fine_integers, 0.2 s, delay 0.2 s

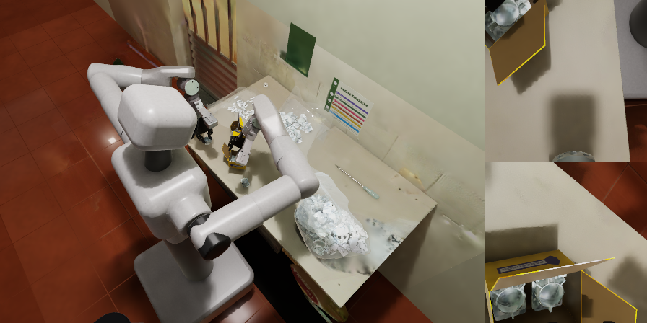R 330 114 101, -27 29 -92, -61 69 40, 31. L 275 254 74, 0 -36 -93, -100 1 -1, 26. Camera -102 -506 1127, 34 45 -83, 80 -60 1
32978,11408,10149,10471,-27486,-5643,3140,27494,25378,7406,20136,-20327,3822,2615

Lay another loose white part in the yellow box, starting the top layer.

31940,5539,14350,12533,-28354,-4774,3120,32653,18183,14287,14810,-24348,4826,0
